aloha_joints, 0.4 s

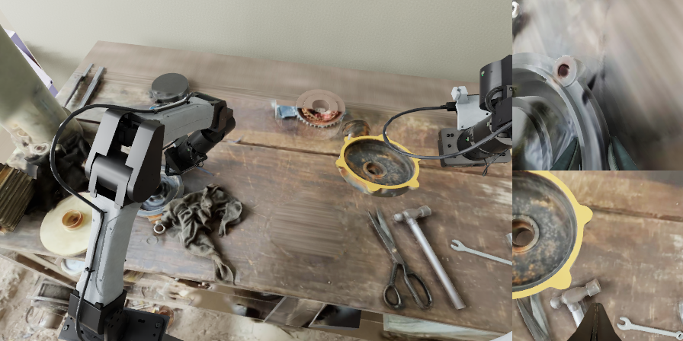R joints 3 98 97 -65 8 -7, 400 -318 213, 41 -12 -91, 10 -98 18, 0. L joints -15 134 102 -80 -35 -79, 378 307 28, -14 63 -77, 80 -38 -46, 19. Camera -21 8 709, 54 10 -84, 17 -98 0
[-0.265, 2.339, 1.788, -1.395, -0.607, -1.385, 0.19, 0.044, 1.707, 1.696, -1.143, 0.142, -0.123, 0.00]

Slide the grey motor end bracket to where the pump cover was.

[-0.268, 2.359, 1.910, -1.392, -0.710, -1.263, 0.00, 0.044, 1.707, 1.696, -1.143, 0.142, -0.123, 0.00]
